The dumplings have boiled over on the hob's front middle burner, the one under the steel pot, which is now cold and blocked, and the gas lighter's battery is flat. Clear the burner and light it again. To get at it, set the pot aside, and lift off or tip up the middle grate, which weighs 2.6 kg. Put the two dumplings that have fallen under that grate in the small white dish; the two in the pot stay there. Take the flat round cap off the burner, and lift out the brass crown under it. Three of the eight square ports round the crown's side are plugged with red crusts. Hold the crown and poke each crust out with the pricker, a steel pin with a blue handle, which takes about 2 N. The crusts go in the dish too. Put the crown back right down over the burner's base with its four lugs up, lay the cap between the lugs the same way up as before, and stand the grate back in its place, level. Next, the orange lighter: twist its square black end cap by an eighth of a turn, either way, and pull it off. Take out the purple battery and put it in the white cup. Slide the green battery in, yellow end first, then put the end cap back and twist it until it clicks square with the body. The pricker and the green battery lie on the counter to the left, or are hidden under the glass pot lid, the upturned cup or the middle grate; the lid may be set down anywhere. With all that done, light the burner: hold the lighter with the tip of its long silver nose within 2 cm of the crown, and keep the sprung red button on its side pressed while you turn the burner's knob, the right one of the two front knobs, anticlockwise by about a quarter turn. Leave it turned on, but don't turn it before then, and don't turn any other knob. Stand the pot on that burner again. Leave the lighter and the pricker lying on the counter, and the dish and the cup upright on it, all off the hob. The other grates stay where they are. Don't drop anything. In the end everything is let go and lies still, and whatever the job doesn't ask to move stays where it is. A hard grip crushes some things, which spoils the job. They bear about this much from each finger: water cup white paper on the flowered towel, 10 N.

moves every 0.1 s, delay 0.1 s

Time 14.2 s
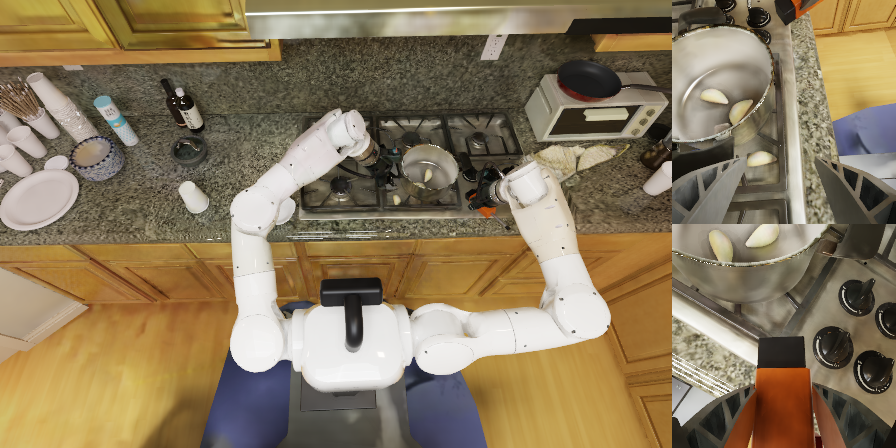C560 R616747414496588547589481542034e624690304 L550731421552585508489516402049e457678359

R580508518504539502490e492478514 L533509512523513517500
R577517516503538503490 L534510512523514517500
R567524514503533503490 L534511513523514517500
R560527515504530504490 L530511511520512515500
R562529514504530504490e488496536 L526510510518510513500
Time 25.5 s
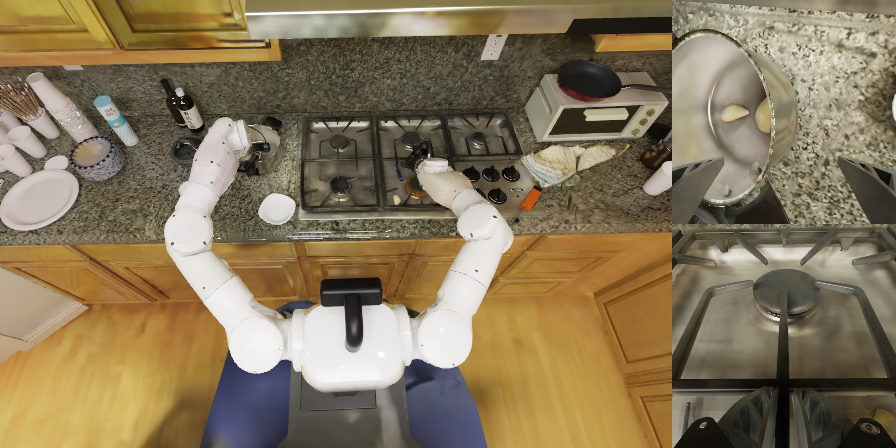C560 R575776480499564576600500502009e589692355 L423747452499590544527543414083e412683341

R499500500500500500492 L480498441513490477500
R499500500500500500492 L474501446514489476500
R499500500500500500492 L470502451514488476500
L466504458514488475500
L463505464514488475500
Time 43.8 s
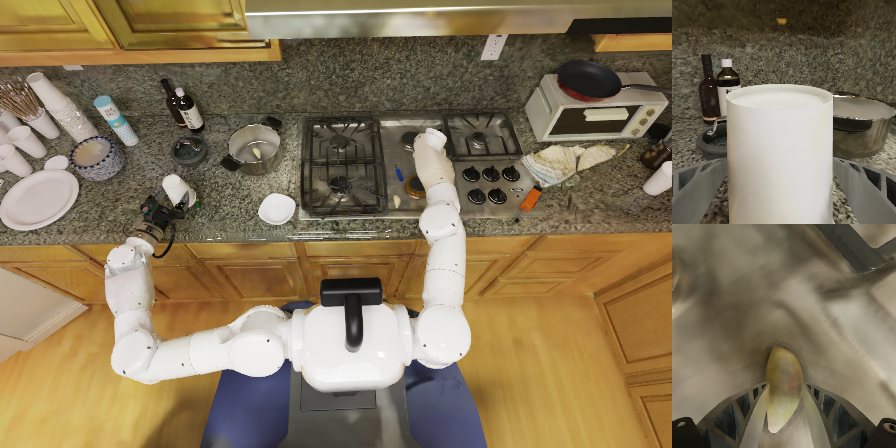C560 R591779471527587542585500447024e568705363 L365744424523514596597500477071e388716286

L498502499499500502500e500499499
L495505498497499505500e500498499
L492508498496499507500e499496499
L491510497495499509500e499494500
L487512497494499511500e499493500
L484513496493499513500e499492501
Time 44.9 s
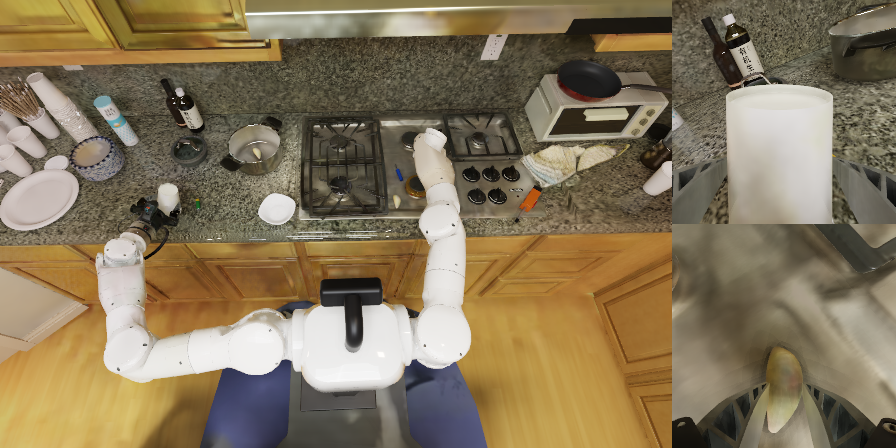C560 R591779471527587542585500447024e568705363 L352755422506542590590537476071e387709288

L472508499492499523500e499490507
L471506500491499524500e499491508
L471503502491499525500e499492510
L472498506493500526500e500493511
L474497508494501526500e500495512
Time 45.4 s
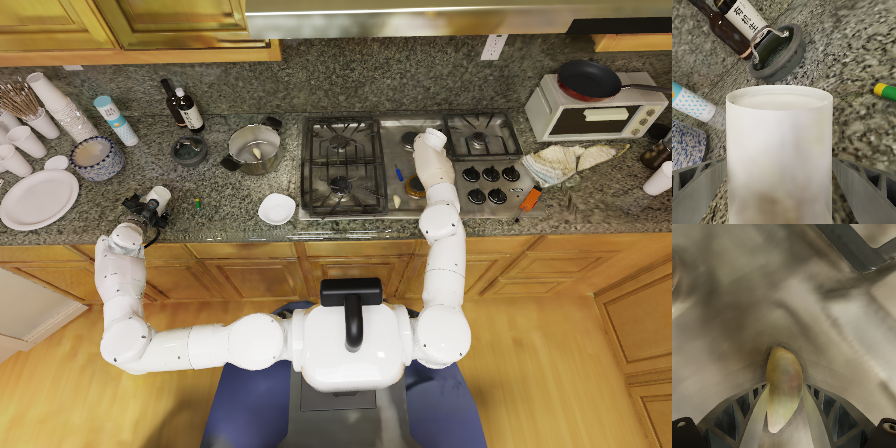C560 R591779471527587542585500447024e568705363 L338757422484554583566568469071e386705292

L477495510494501526500e500496513
L478493512495501527500e500498513
L482491515496503527500e501501514
L487490517496504527500e501504513
L488489517498503526500e501507512
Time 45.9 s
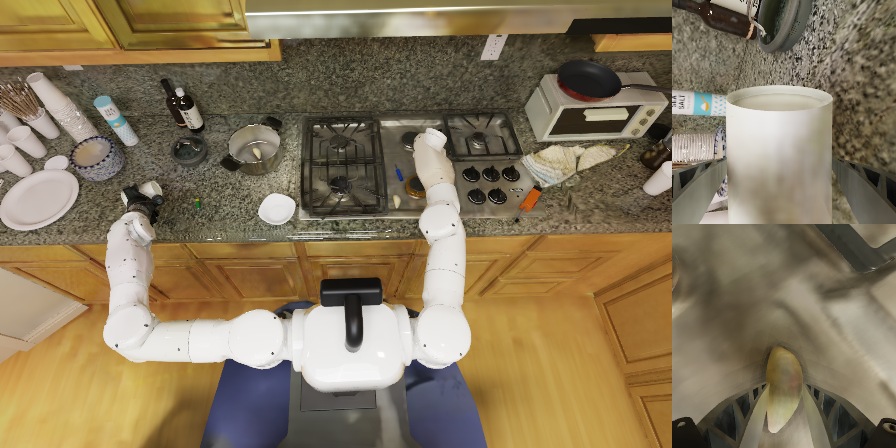C560 R591779471527587542585500447024e568705363 L328753429463548579526588459071e386705298

L491488517499503526500e501511510
L494489515499504525500e502515508
L498489515501504524500e502517506
L499489512502504524500e502517505
L501492509501505524500e502517503
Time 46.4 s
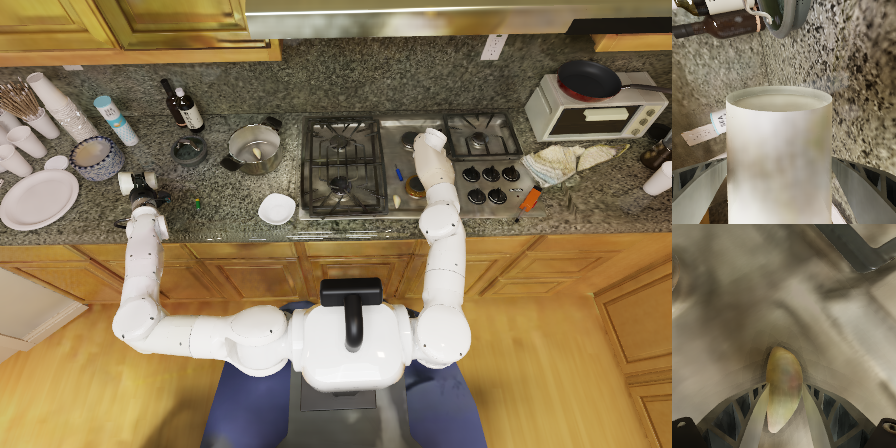C560 R591779471527587542585500447024e568705363 L327747438451528583481589459071e387711302

L502492506501504523500e502517500
L501493502502503522500e502518498
L501494498502504522500e502517495
L501495493501504521500e502517492
L499496489501503521500e502516489
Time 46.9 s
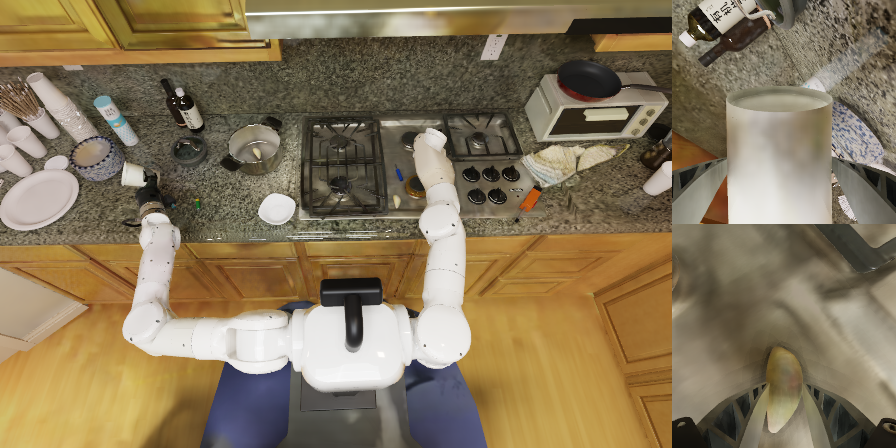C560 R591779471527587542585500447024e568705363 L329744439452507588444574463071e388719301

L499496486501502521500e502515488
L499498483500502520500e502513486
L499499481499503519500e502512484
L499498480499503519500e502510484
L498499478499502519500e502508483
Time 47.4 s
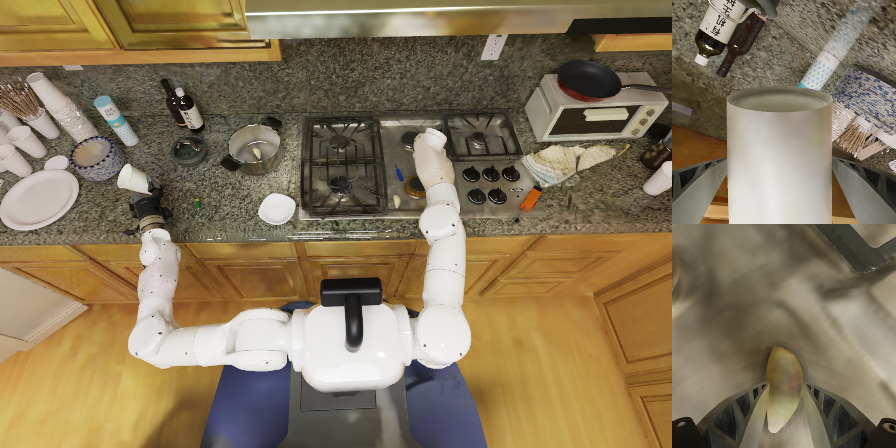C560 R591779471527587542585500447024e568705363 L331743432458492591419549467071e390726295

L497501477498502518500e502507483
L497502477497502517500e502505483
L497501477497501516500e502503483
L497501478496501515500e502502484
L499502480496502514500e502501485
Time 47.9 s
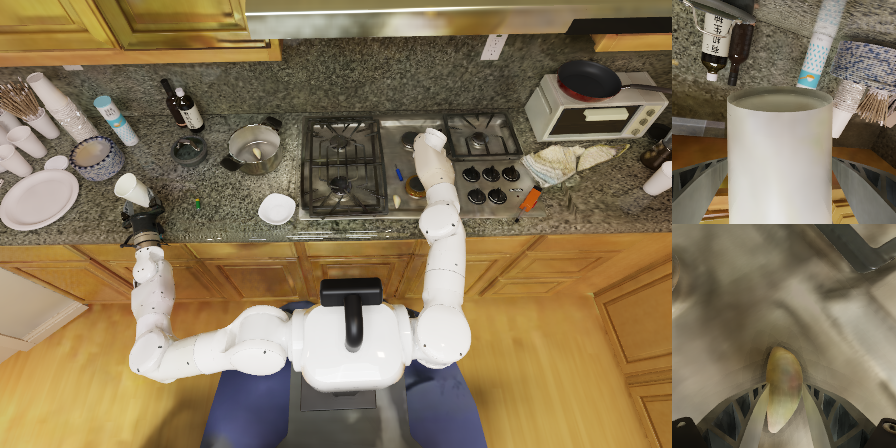C560 R591779471527587542585500447024e568705363 L331745421466486593407521469071e391729287

L499500482497502513500e502500487
L499501484497502511500e501500489
L498501486497501509500e501499490
L497500488498501508500e501499492
L499499492499501506500e500499495
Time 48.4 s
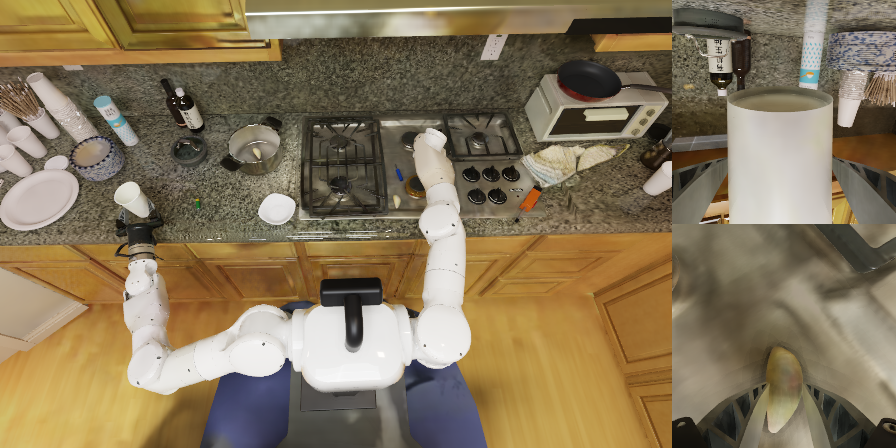C560 R591779471527587542585500447024e568705363 L331746414471486595404504472071e392729282

L498500495499500503500e500499497
L499499498e500499498
L500498500
hold
hold
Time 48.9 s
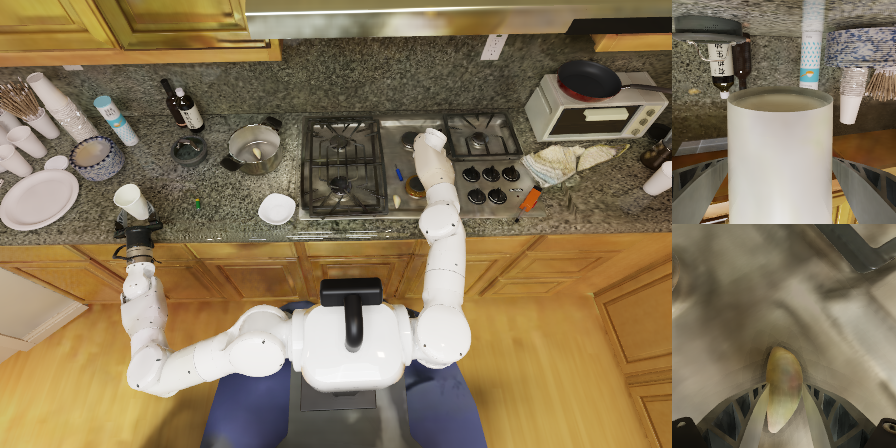C560 R591779471527587542585500447024e569704363 L331746413472487595404501472071e392729281

hold
R496487499501498500500 L500512499
R492474498501496501500 L500526499
R477467492500489501500 L499537499
R464470487500483500500 L499537499500499501500
R448475482500479500500 L499531499
R448477481501479500500 L500530499
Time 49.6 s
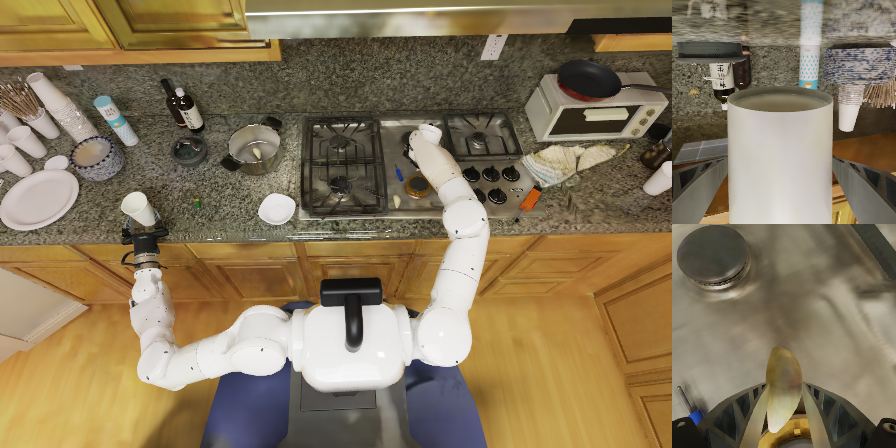C560 R577769467518587546593500464024e581693359 L331758412472485595404499472071e394735285

R444480481501479501500 L499519500
R443482481500479501500 L499512500
R441484481500480500500 L499507500
R440486481501480500500 L500508500
R438489480501480500500 L500505500
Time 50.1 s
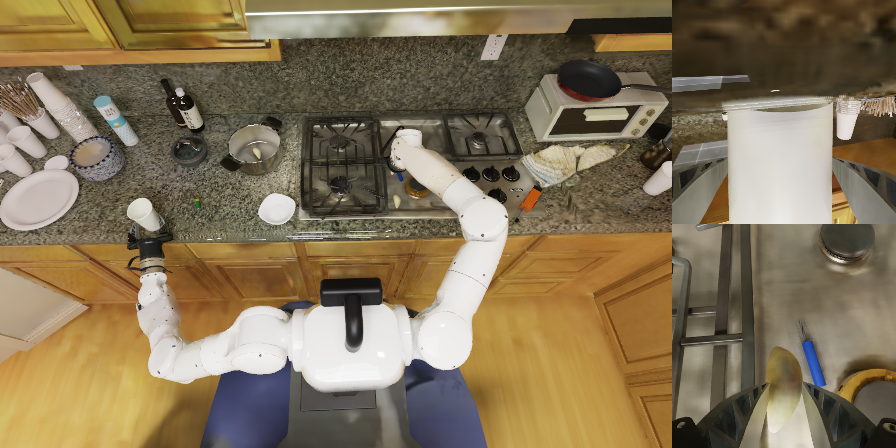C560 R548761457500587550600500500024e586685355 L331766412472485595404499471071e396741288

R437490480500481500500
R436492480500483500500
R435493480501483500500
R435496479500484500500e477488506
R435497479500485499500e472487506
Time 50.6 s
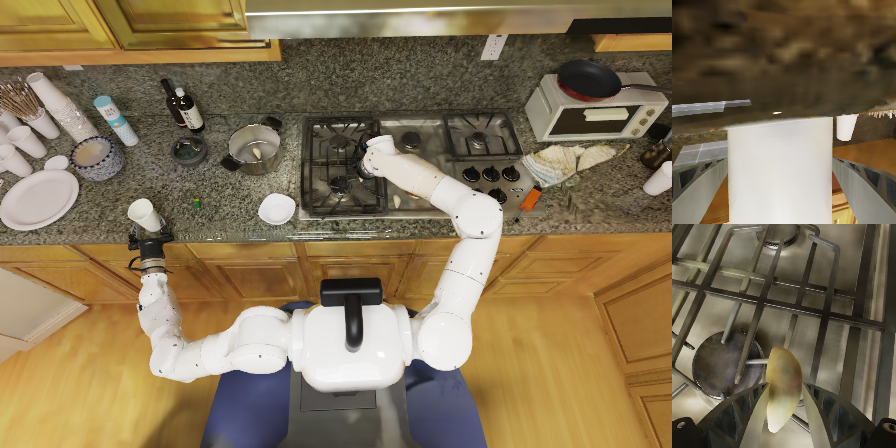C560 R517757447484587547595501530024e581682356 L331767412472485595404499471071e397741289

R435497480501486499500
R433500479501486500500
R434503478500488500500
R435506478500489500500
R434507479501491500500e457497505
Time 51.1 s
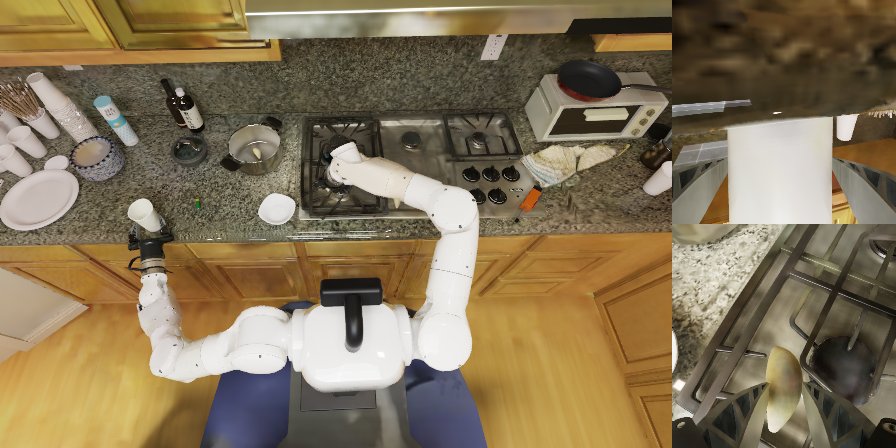C560 R486757436474587543586501550024e566679359 L331767412472485595404499471071e397741289

R434510479500492499500e453498503
R435511478500492499500
R434513477500493500500
R439519478500495500500
R443521480501497499500
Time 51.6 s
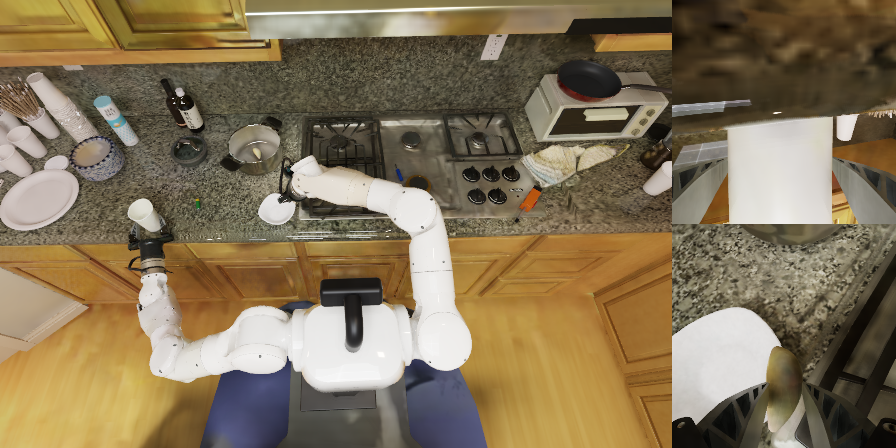C560 R456762427469587540580501560024e546682360 L331767412472485595404499471071e397741289

R461525485
R477527489
R493523497
R498516499
R500507500
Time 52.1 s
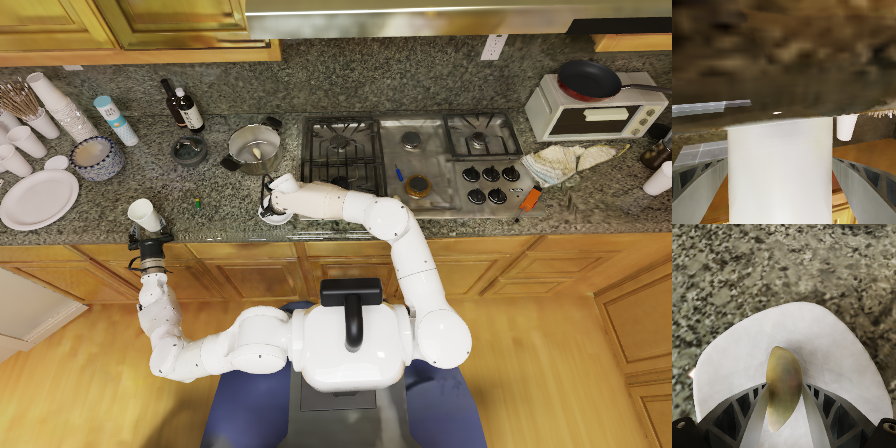C560 R443774422469587539579500562024e533689360 L331767412472485595404499471071e397741289

R500502500
hold
hold
R497500499 L500500500500500500515
R493500497 L500500500500500500515
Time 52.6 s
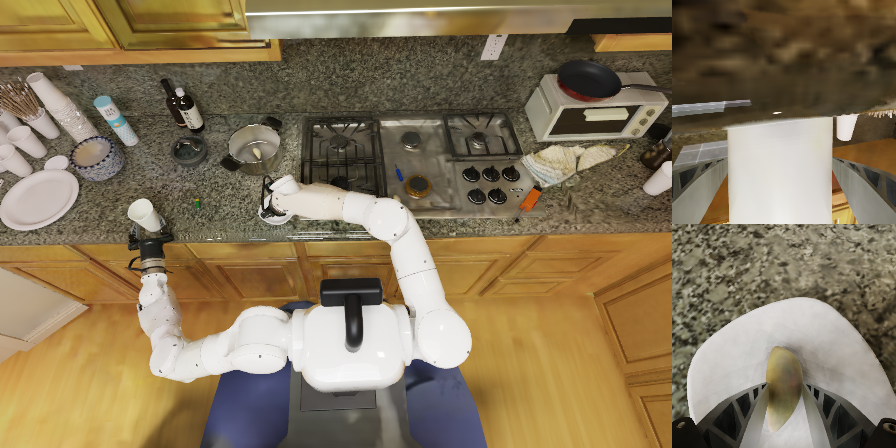C560 R443774421469587539579500562024e532689360 L331767412472485595404499471073e397741289

R492500496 L500500500500500500510
R491500495
R494500497500499501514 L504500486
R497499499500499501511 L508500472
R500499500500500500507 L510501466
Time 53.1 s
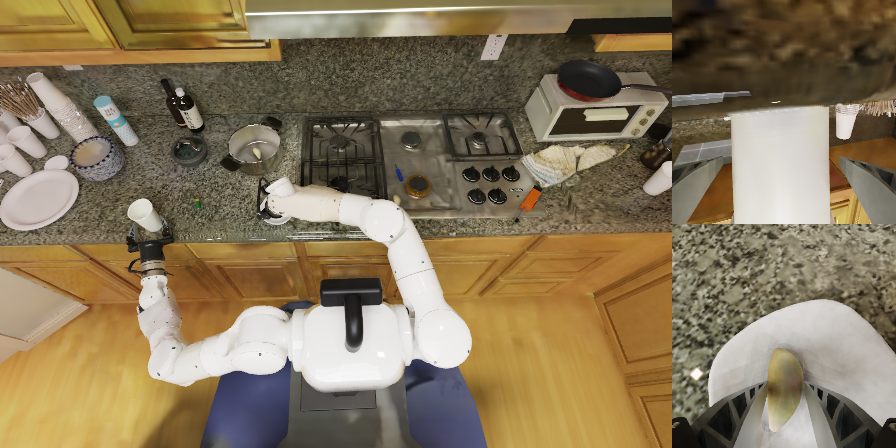C560 R440775420468586539578500562035e531690359 L332767407471485595404499471084e396739284

Re502507502 L511499467
R502486498e507499502 L509491469
R506475496 L508485471
R509465498500500500508 L506475479
R511464498501500500508 L504470485e505486473
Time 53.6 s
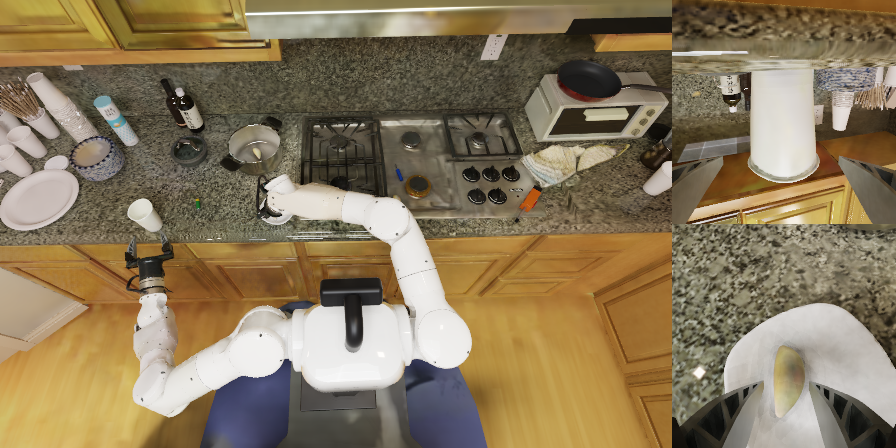C560 R440769418469587538578501562036e534688359 L337763393472486595404499471084e396732270

R525463502501501500505 L502479493e505495484
R538462504 L500491496
R554464510501503501500
R561467511500505501500
R565473511500506502500
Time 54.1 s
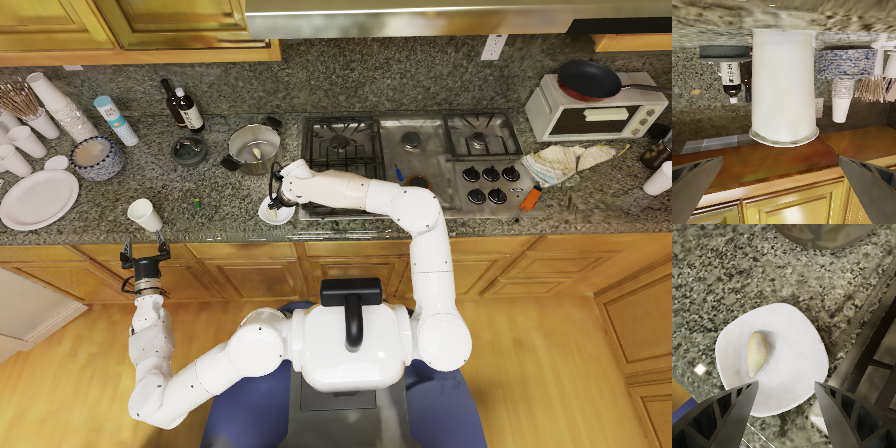C560 R456753417469587538579502561042e549677359 L338757391472485595404499471084e397729264

R565476511500506502500
R567483509499507502500e555486484
R569486510499508503500e552488481
R568490509499509503500
R568493510499510504500
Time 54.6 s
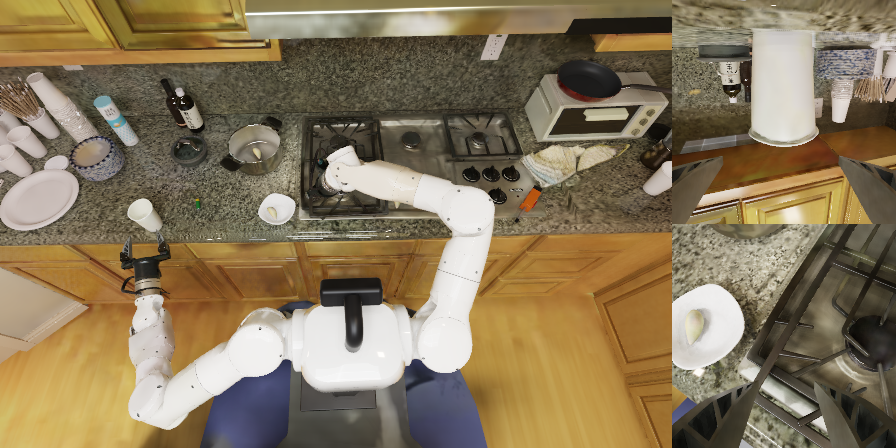C560 R490745422470587539586507551042e577671352 L338757391472485595404499471084e397729264

R568500508498511504500
R569503508498512504500
R567508507498513504500
R566512507497513504500e535508475
R565517507497513504500e531509476
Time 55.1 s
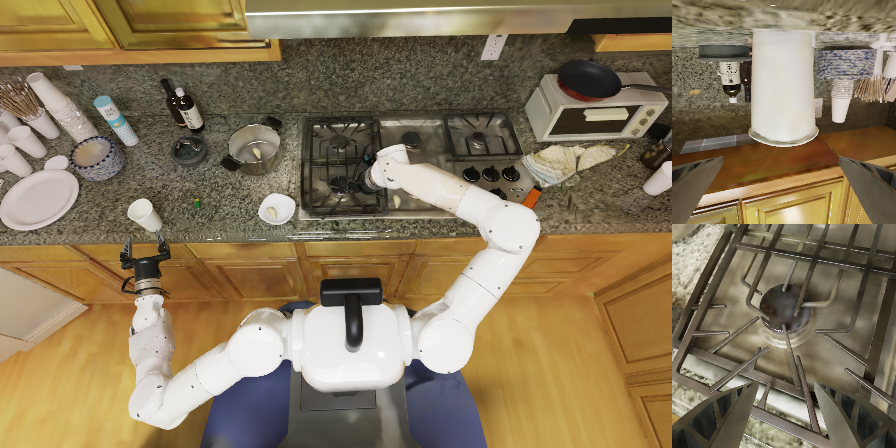C560 R519749424472587540593514535042e597675344 L338757391472485595404499471084e397729264

R563517508498514504500
R559524506498514505500
R558531505497514505500
R549532503496512504500
R541528504498510503500
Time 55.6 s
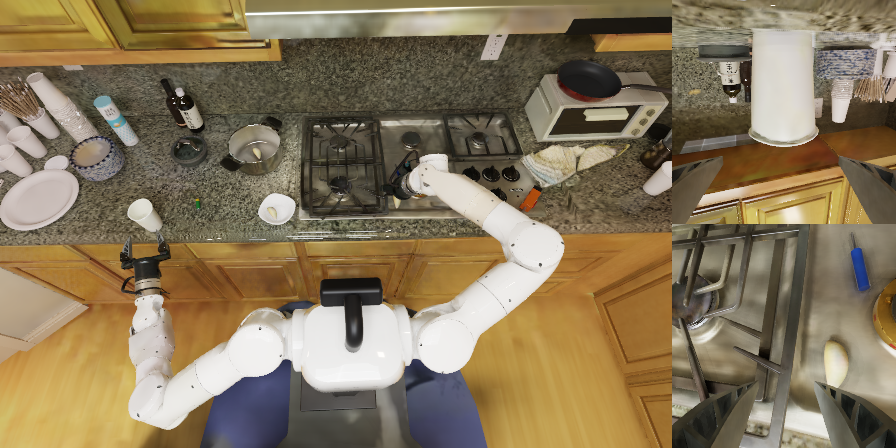C560 R547761428474588541597523512042e609682335 L338757391472485595404499471084e397729264

R522515503499506501500
R510506500e501499498
R501498502
R500497502
R500497502
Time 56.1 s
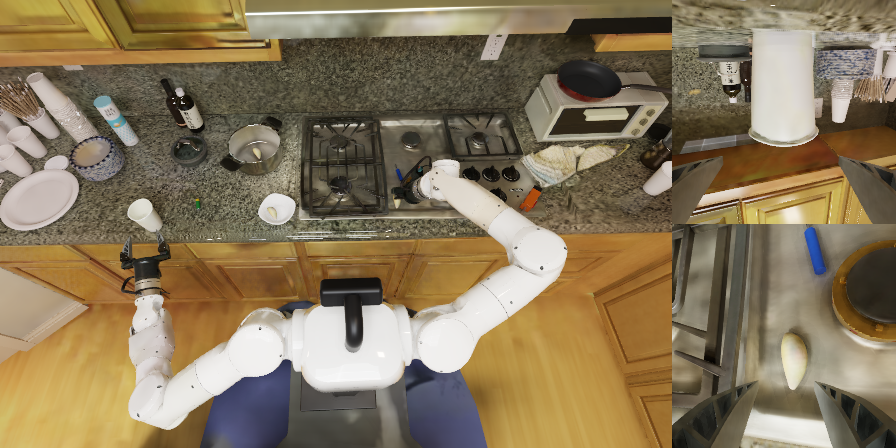C560 R555767428476588541597525504042e611684333 L338757391472485595404499471084e397729264

R501498502
hold
hold
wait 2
R501510504497498496500
R501521509494496491500
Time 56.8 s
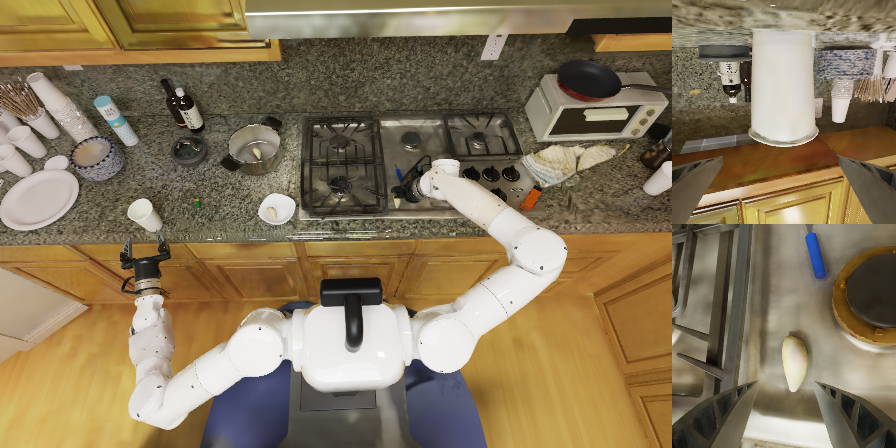C560 R556767429476588541597524505042e610684334 L338757391472485595404499471084e397729264

R498524510494496491500
R496522508496496493500
R496518506498498497500
R496517504
R498513503
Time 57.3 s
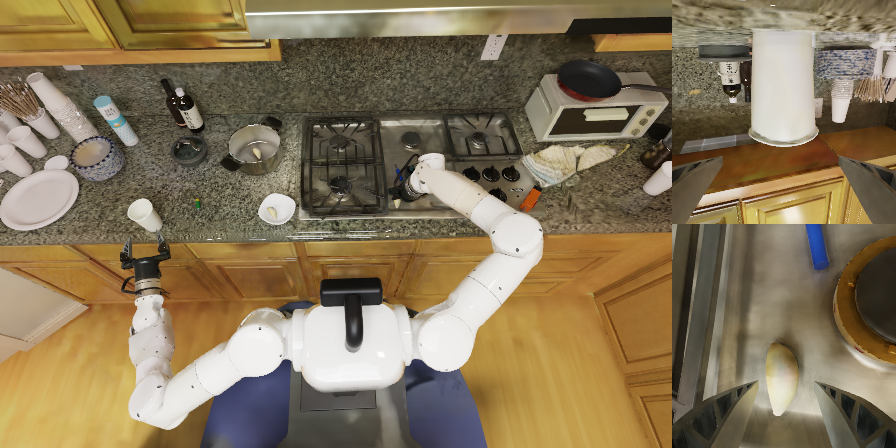C560 R555777433484593534599514508042e602684343 L338757391472485595404499471084e397729264

R499509502e493497505
R499504501e495495503
R498499502
R497498502500499500478
R498499501500500500478
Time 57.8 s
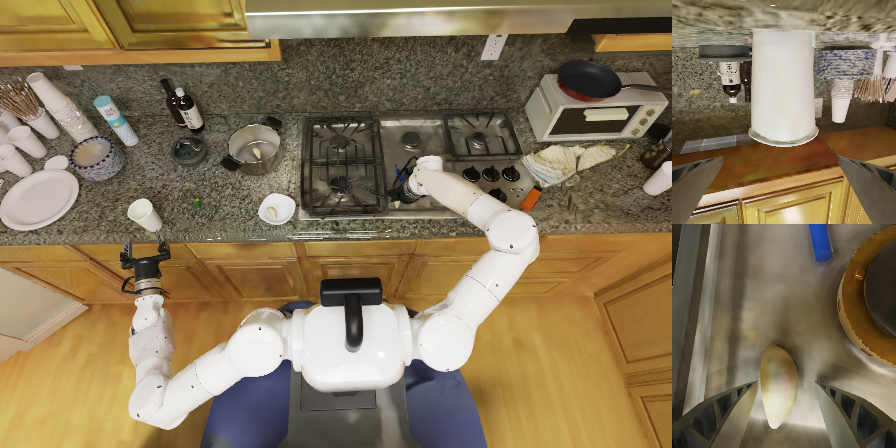C560 R555780434485593533599513508034e601684345 L338757391472485595404499471084e397729264

R499499500500500500487
hold
hold
hold
R499500500500500500506
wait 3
R500486497
R501472495
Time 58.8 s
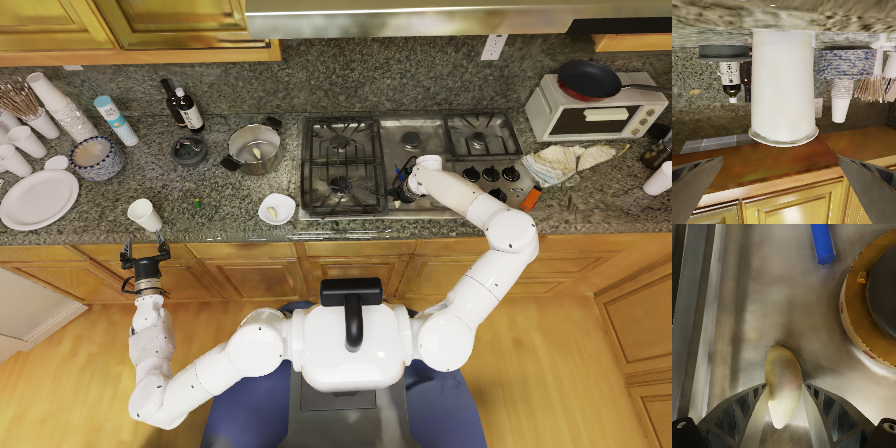C560 R555779433485593533599513508024e600683344 L338757391472485595404499471084e397729264

R495461497501498501500
R488459498502496501500
R472455498503493501500
R459453499504490502500
R447456499504487502500e479473503
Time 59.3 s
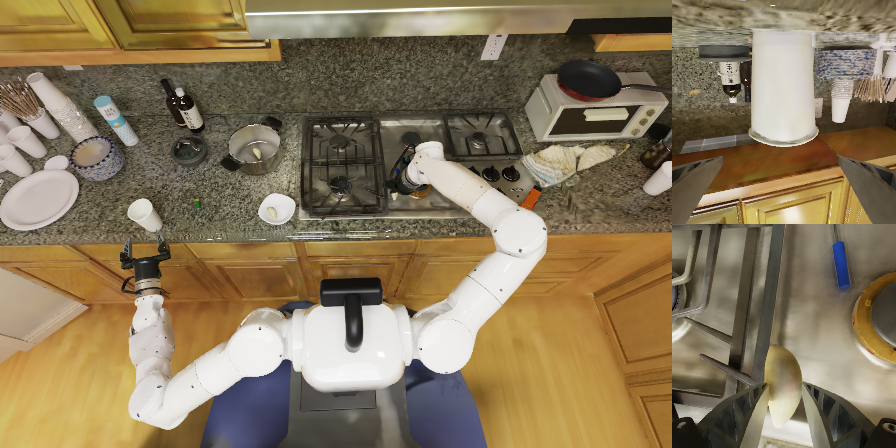C560 R545758431480592534597515518024e599675342 L338757391472485595404499471084e397729264

R444462498504486501500e474473505
R440467498504486500500
R437472498504487501500
R435481497504487501500
R434486497504487500500
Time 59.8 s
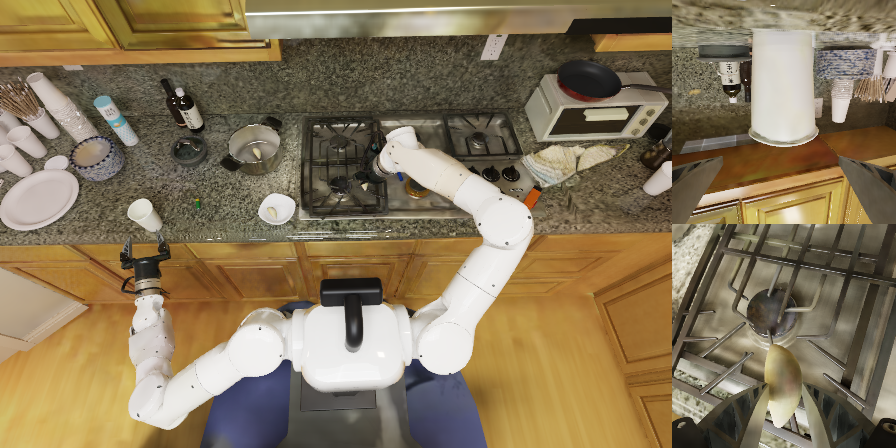C560 R518743429470589534591516538024e588667345 L338757391472485595404499471084e397729264

R432495497503488500500e458489514
R431501496503489501500e454490513
R432508496503490500500
R432513496503491499500
R433522495502493500500
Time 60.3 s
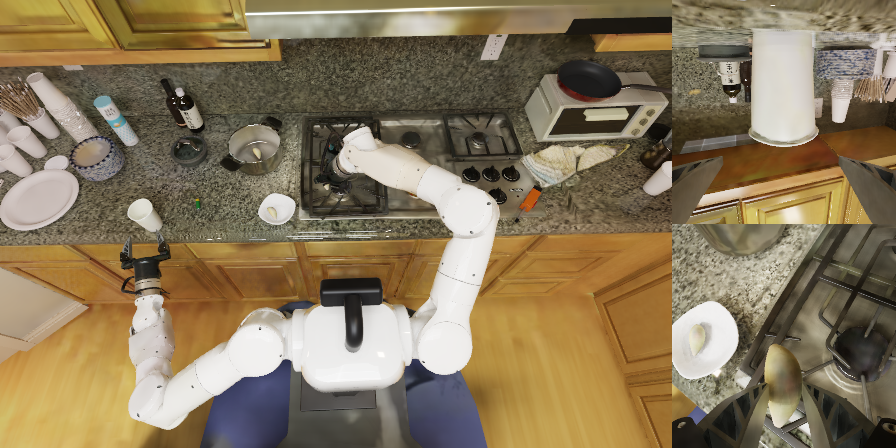C560 R486742428462587533582515555024e569664351 L338757391472485595404499471084e397729264

R434527494501493500500
R439535494500495500500
R440539495501496500500
R448545493500497499500e453526508
R454547494e457530505
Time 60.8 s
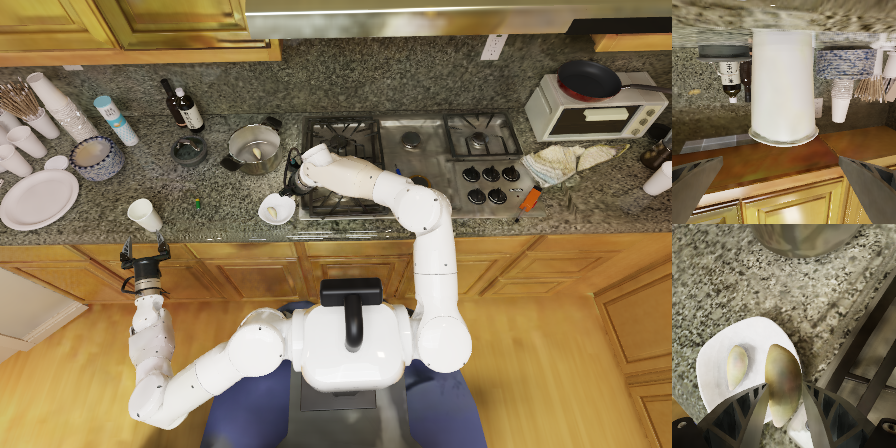C560 R456756426459585532577514562024e548673358 L338757391472485595404499471084e397729264

R470542495
R484536496
R495525499
R498517500
R499508500
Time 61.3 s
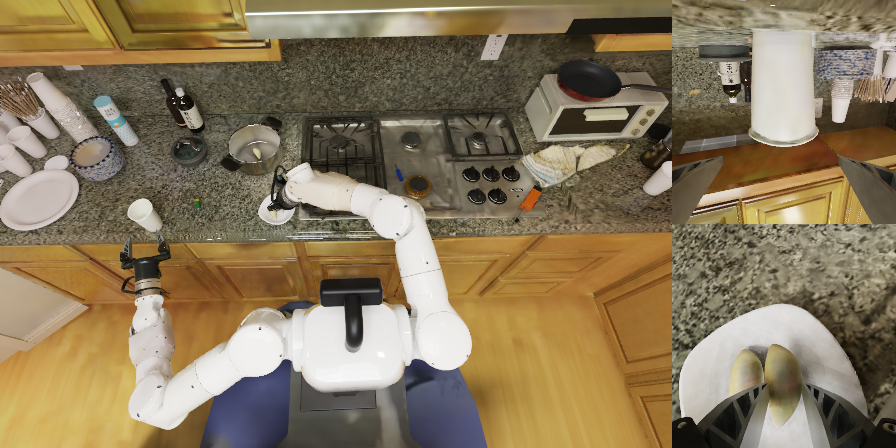C560 R446773424459586531577514563024e536684359 L338757391472485595404499471084e397729264

R500503501
hold
hold
R500500501500499501514 L503486501502502489500
R500500501500499501511 L507472503505503479500
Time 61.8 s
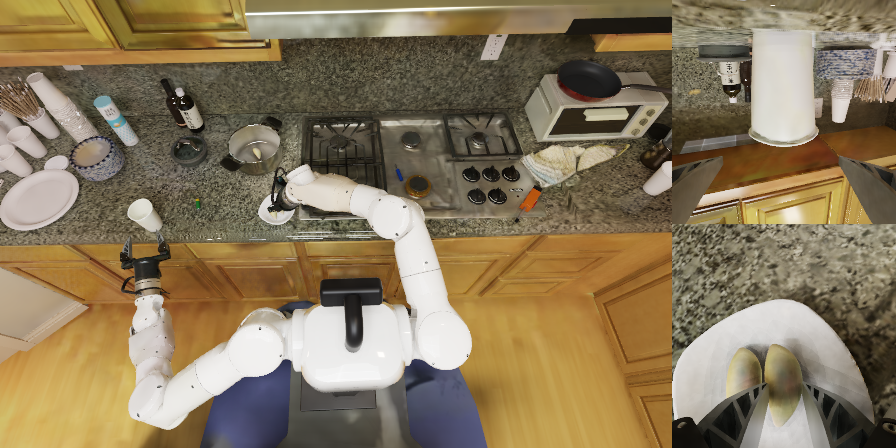C560 R446774424458586530576514564028e536685360 L338757391471488595404506472084e398729263

R501501501500500500507 L511461504508503474500
L512463504507504472500
R503486498 L512466504507504471500
R506471496 L511467504507502471500
R509461498501501500500 L511473503506501471500
